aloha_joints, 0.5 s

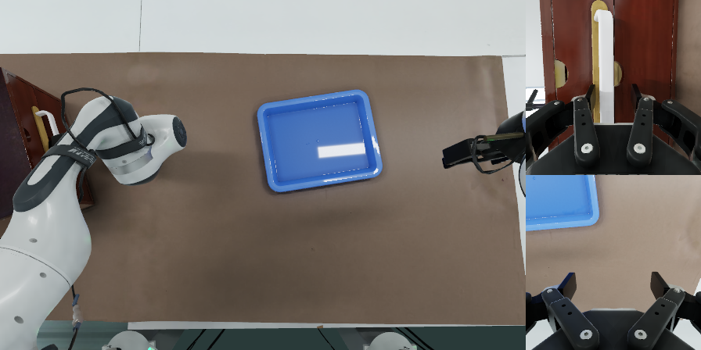R joints 3 2 -3 -93 0 89 -3, 542 -400 305, -12 -2 -99, 7 -100 1, 88. L joints -18 29 -2 -100 67 88 -50, 612 499 125, -3 96 -29, 10 -28 -95, 47. Camera 455 -12 838, 11 0 -99, 0 -100 0
[-0.314, 0.513, -0.036, -1.746, 1.170, 1.531, -0.864, 0.53, 0.052, 0.027, -0.052, -1.619, -0.005, 1.546, -0.058, 1.00]

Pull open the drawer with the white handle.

[-0.314, 0.497, -0.037, -1.764, 1.174, 1.543, -0.876, 0.07, 0.052, 0.027, -0.052, -1.619, -0.005, 1.546, -0.058, 1.00]
